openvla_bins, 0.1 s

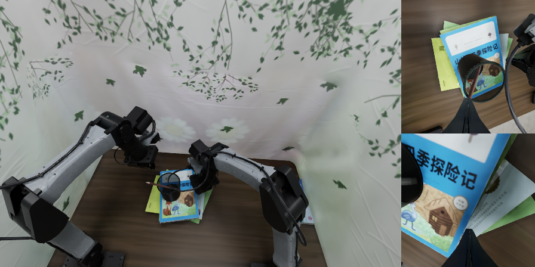R -8 235 796, -28 72 64, 84 -14 52, 0. L -174 118 707, 28 59 76, 95 -4 -32, 0. Camera 826, 3 -68 -73

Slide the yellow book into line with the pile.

126 125 130 129 123 122 0 130 128 120 134 134 140 0
